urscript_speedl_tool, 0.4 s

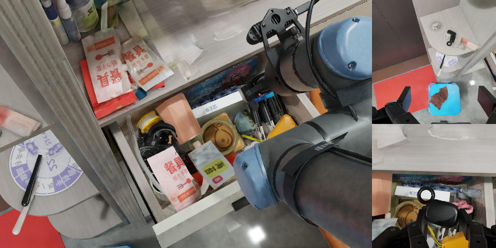R 141 679 382, -22 91 35, 85 0 52, 49. L -409 247 10, -11 86 49, 98 2 17, 88. Camera 891, 0 92 40, 100 0 0

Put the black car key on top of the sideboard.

speedl(in_tool([0.029, 0.036, -0.072, 0.00, 0.00, 0.00]), a=5) # right
rq_move(229) # right
speedl(in_tool([0.000, 0.000, 0.000, 0.00, 0.00, 0.00]), a=5) # left
rq_move(0) # left
